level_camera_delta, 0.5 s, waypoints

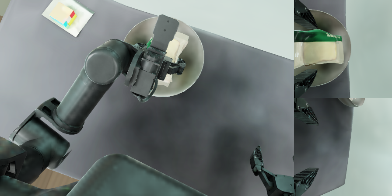R 389 764 -32, 16 60 78, 98 -1 -19, 105. L 47 734 254, 21 85 49, 92 0 -39, 101. Camera 947, 0 99 16, 100 0 0

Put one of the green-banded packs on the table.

R500500500500500500500 L507536519500499501492
